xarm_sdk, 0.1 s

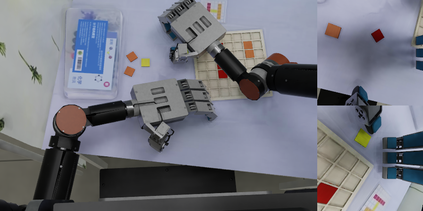R 549 -29 9, 13 7 -99, -99 -7 -14, 17, tips -101 -70 133, -90 -97 126, -65 -114 123, -39 -129 119. L 271 -3 33, -12 15 -98, 70 -69 -19, 142, tips -105 37 147, -155 202 129, -125 219 128, -95 234 127. Camera 85 36 907, 28 -1 -96, -4 -100 0
right.set_servo_cartesian([548.5, -28.9, 9.1, -172.0, 3.2, -85.6])
right.set_gripper_position(102)
right.move_thumb(-101.4, -69.5, 133.0)
right.move_index(-90.0, -97.4, 126.3)
right.move_middle(-64.9, -113.7, 122.8)
right.move_ring(-39.1, -128.8, 118.7)
left.set_servo_cartesian([270.8, -3.0, 33.3, -168.8, -1.2, 45.4])
left.set_gripper_position(831)
left.move_thumb(-104.9, 36.8, 146.9)
left.move_index(-154.8, 201.5, 129.3)
left.move_middle(-125.0, 218.5, 128.1)
left.move_ring(-94.5, 234.5, 126.7)

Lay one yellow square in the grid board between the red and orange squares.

right.set_servo_cartesian([549.5, -42.0, 9.1, -171.9, 2.9, -85.6])
right.set_gripper_position(124)
right.move_thumb(-104.2, -69.3, 133.2)
right.move_index(-89.6, -96.8, 125.9)
right.move_middle(-64.6, -113.1, 122.4)
right.move_ring(-38.8, -128.3, 118.3)
left.set_servo_cartesian([270.6, -3.1, 33.5, -168.8, -1.1, 45.4])
left.move_index(-154.2, 200.7, 129.9)
left.move_middle(-124.6, 217.9, 128.4)
left.move_ring(-94.2, 233.9, 127.1)
